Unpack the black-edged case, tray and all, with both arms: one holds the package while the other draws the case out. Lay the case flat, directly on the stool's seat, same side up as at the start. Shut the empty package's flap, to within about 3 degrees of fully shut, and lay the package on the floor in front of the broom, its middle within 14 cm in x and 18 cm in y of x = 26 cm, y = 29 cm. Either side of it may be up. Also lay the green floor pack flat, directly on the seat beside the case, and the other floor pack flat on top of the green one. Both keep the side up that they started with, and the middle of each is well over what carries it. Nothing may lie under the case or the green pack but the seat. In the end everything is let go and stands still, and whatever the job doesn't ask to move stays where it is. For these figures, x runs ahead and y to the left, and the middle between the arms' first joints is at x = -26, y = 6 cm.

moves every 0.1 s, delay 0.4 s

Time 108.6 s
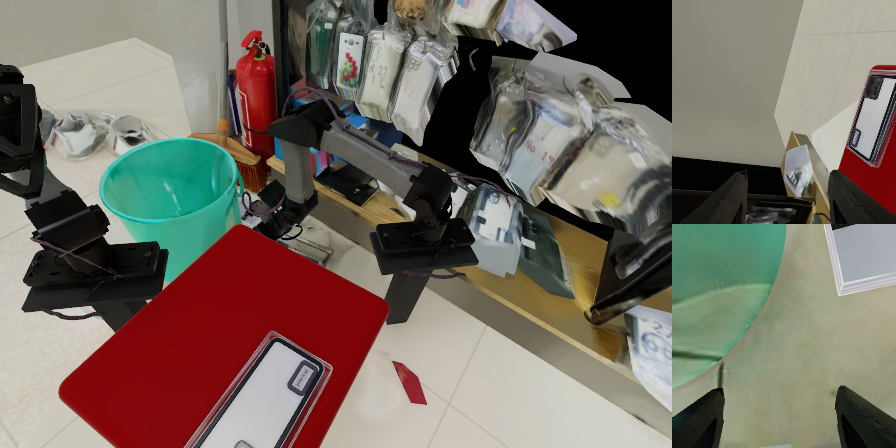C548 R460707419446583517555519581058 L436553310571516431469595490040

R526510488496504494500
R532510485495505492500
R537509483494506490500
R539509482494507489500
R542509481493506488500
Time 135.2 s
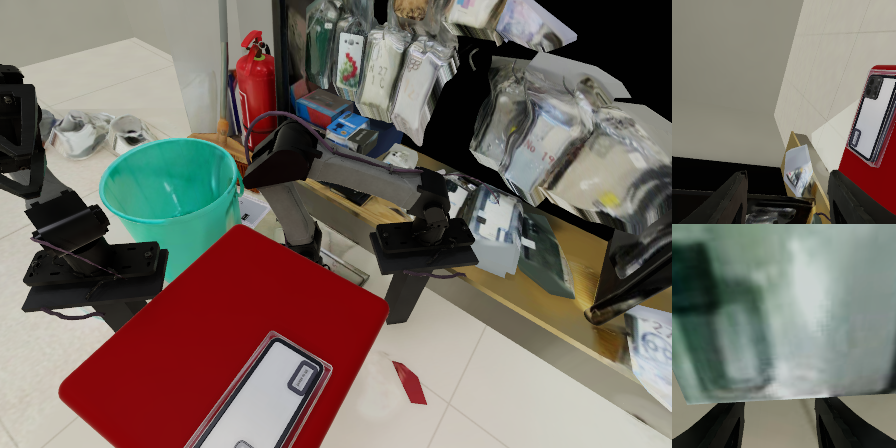C548 R497712372498600503584500554037 L436553310571516431469595490040

R483499514509507504500
R484499514509507504500
R485500514509507504500
R487500513510506504500
R489501512509505503500
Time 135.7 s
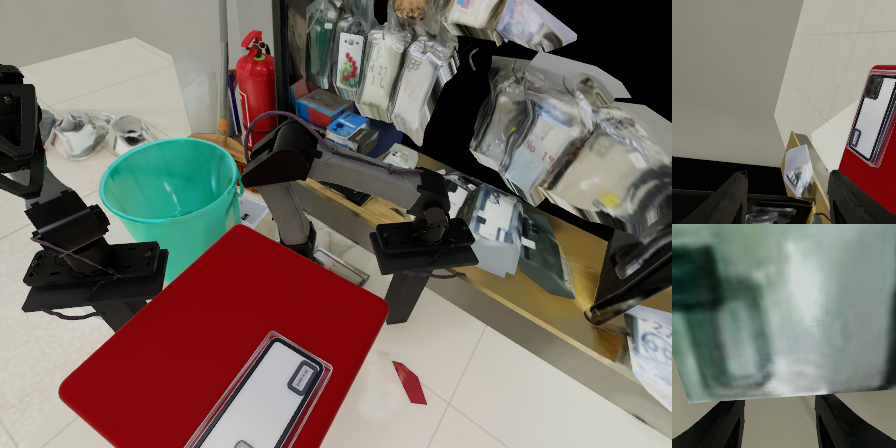C548 R491711376494599512590500545037 L436553310571516431469595490040

R491501509507504502500
R493502507506502502500
R496502505505501501500
R497502504504501500500
R497502503504501500500
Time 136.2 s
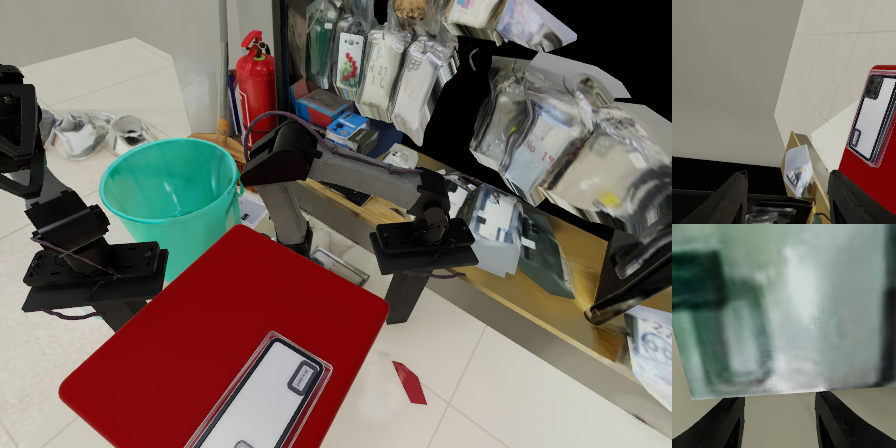C548 R488711380492598519592500538037 L436553310571516431469595490040

R497503503504500500500
R498503503503500500500
R502503502
R505504501
R506504500
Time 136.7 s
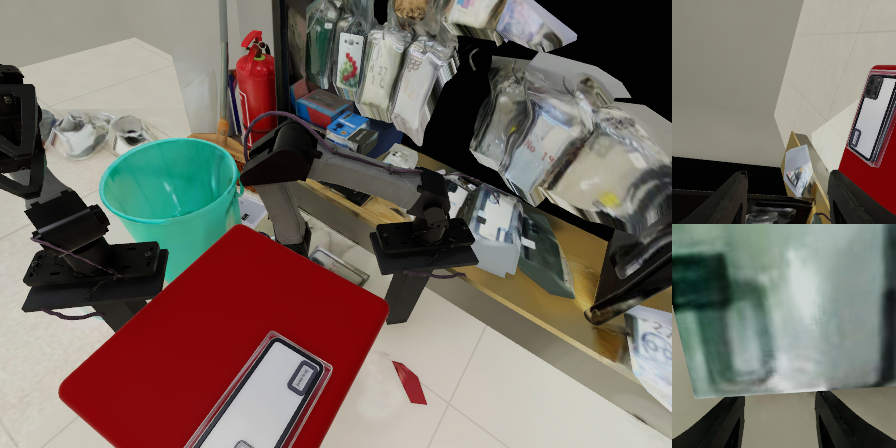C548 R486711381491597522593500537037 L436553310571516431469595490040

R505504500
R504503500
R502501499
hold
hold
